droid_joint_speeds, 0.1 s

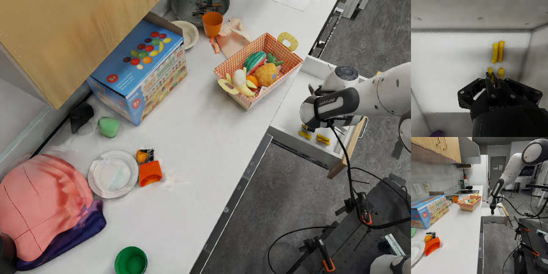R joints -15 39 -10 -120 16 158 -57, 509 -246 -143, 0 0 -100, -35 94 0, 11. Camera 348 439 906, 34 -29 -89, -65 -76 0

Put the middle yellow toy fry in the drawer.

[0.01, 0.00, 0.00, -0.01, 0.00, 0.01, 0.00, 0.42]
